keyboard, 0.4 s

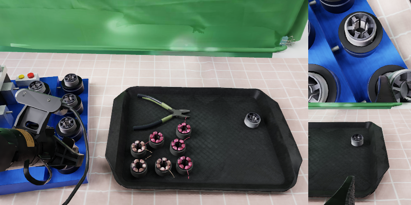R 322 383 158, -2 31 95, 100 0 2, 100. L -167 432 279, 18 82 55, 95 0 -32, 35. Camera 521, 2 73 68, 100 -2 0

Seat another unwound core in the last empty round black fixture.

L> d2 f3 w1 x11
